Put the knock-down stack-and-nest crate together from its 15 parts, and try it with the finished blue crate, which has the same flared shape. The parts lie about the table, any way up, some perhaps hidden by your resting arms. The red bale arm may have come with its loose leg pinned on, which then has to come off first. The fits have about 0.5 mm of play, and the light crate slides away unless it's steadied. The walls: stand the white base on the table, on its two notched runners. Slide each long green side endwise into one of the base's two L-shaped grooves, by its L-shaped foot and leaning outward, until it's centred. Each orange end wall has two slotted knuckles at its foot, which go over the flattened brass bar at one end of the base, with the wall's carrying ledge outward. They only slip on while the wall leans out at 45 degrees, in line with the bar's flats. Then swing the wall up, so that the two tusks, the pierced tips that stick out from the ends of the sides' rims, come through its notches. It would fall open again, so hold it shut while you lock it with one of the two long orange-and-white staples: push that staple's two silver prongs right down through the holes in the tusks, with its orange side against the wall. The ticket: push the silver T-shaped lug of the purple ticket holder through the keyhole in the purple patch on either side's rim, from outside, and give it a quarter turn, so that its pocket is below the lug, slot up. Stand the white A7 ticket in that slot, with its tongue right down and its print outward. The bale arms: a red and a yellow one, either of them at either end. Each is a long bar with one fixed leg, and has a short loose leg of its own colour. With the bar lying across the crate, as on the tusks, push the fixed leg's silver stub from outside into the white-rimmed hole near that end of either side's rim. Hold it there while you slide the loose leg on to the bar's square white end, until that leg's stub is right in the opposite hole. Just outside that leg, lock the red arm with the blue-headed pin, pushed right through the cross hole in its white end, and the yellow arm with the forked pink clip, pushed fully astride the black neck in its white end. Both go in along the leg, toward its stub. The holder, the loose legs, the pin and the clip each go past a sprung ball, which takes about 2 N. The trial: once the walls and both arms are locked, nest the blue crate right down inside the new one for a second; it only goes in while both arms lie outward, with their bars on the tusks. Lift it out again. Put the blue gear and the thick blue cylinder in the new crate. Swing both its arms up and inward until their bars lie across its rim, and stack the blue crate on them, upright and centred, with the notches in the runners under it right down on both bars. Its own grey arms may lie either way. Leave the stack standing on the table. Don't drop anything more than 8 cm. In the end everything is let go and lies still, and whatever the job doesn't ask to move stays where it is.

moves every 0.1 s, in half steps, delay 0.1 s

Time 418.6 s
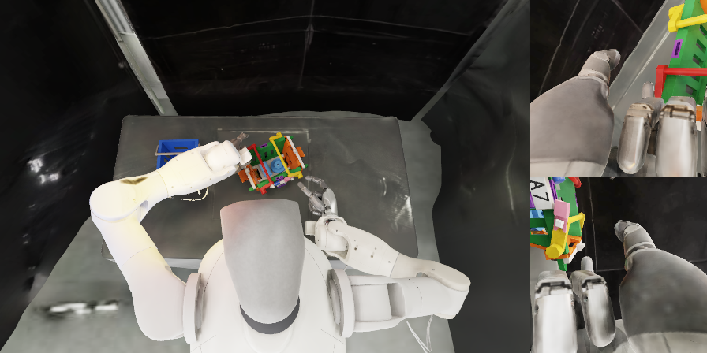C571 R535763338422508563449432446049e619723250 L484761377561534571486593467048e408692299

L508494506
L508498504502498500500
L504500502
Le512480507
Le510478507
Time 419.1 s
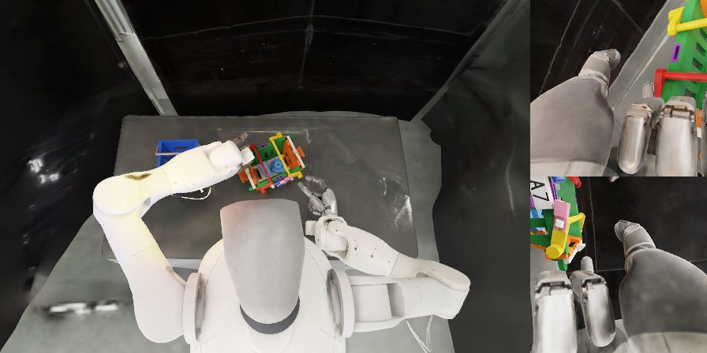C571 R535763338422508563449432446049e619723250 L485761377560534572486593467048e411687301

L502494504
hold
hold
hold
hold
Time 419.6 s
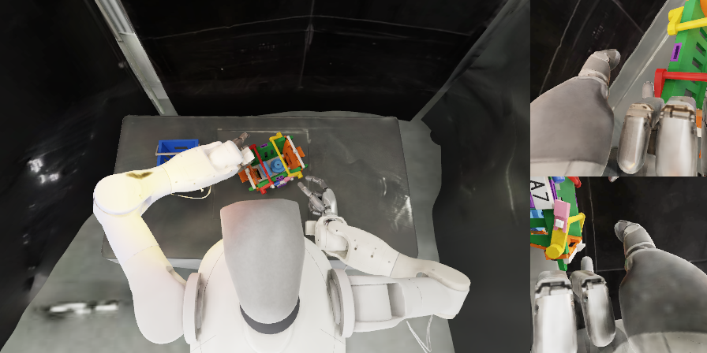C571 R535763338422508563449432446049e619723250 L485761378560534572486594468048e412685302

hold
hold
hold
L493492490
L483482481
L473476476500502502500
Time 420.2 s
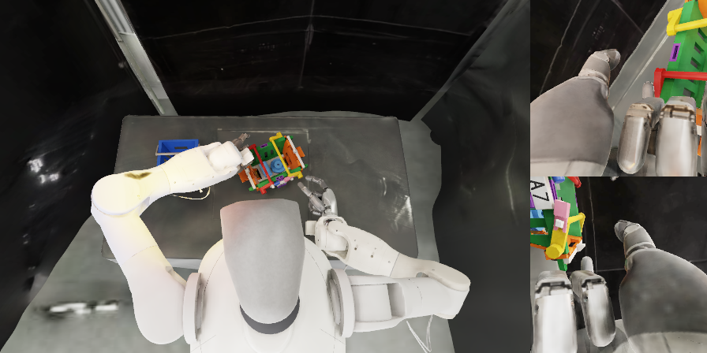C571 R535763338422508563449432446049e619723250 L484759376561534572486594468048e410683300

L470472470500504504500e475454478
L463482476501516510512e485442481
L461488486501530516512
L454498491501542522517
L450504493500550528513
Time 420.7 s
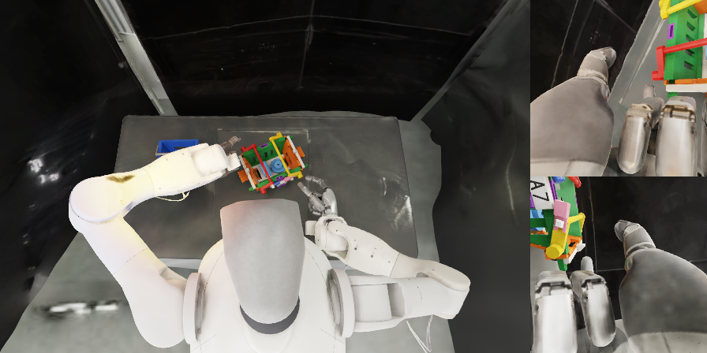C571 R535763338422508563449432446049e619723250 L474756370571542557468591474065e406671296

L448506493500552530517
L450506495500554530513
L448506495498554530516
L450506495498554530512
L450506495500554530506e547460513
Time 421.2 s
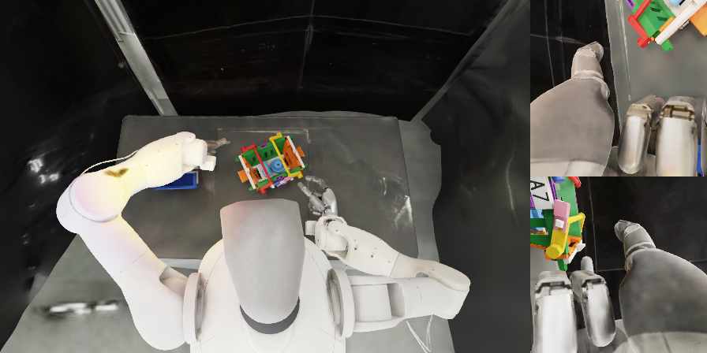C571 R535763338422508563449432446049e619723250 L461757368576562521438578496089e410661295

L450508493498554530500e555462515
L452504495498554532500
L452506493498554532500
L454504495498554530500
L454502497500552530500e557480513
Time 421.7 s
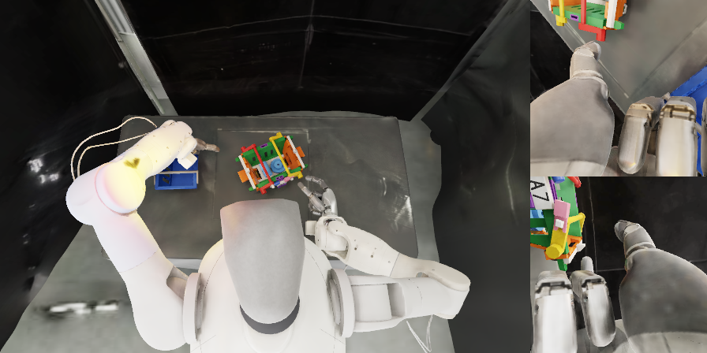C571 R535763338422508563449432446049e619723250 L447759366555582484425557532091e421654298

L454500495500552532500e561480514
L456498495498554534500
L454500495498554532500
L454500497500554532500
L456500497500552532500
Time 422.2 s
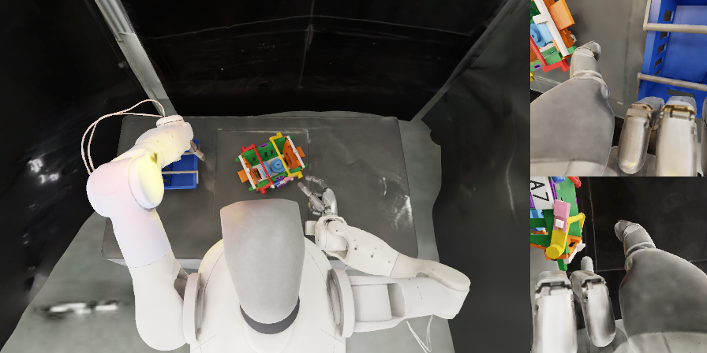C571 R535763338422508563449432446049e619723250 L434760365513593465437536569091e433651301

L456502495498552532500
L456512495498552532500
L456520495500552532500
L464522494500546528500
L470522496501538522500e496510504
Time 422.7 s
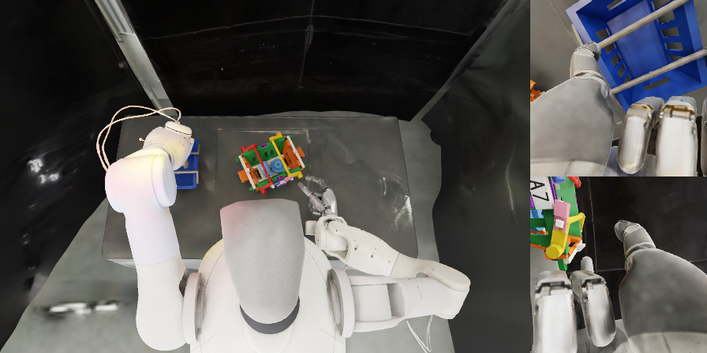C571 R535763338422508563449432446049e619723250 L421763364464589471473520594091e440650302

L480516497499526516500e482508503
L486510497499516510500
L492506500500510506500
L494504498500506504500
L496502500
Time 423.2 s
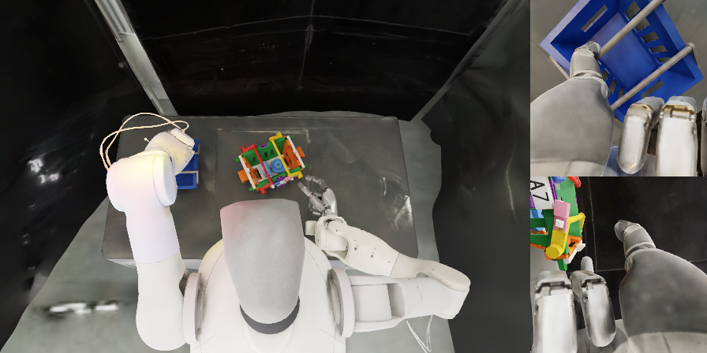C571 R535763338422508563449432446049e619723250 L418766363451584477486518597091e439652303

Le488500499
Le488500497
hold
hold
hold
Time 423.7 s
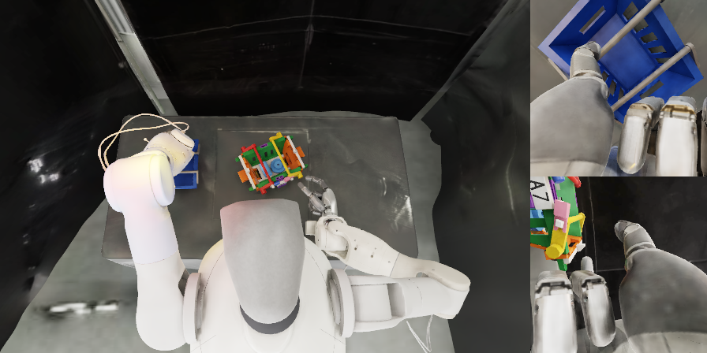C571 R535763338422508563449432446049e619723250 L418766363451584478487518597091e438652303

L498508498
L496514498
L494514498
L494512498
L496512498e482508501
L496510498e480508501
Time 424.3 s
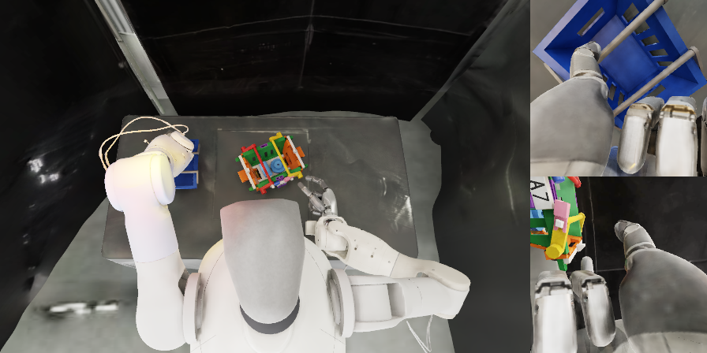C571 R535763338422508563449432446049e619723250 L417769363451584478487518597091e438654304

L494510498
L496508498
L498508498
L498506500
L496504500
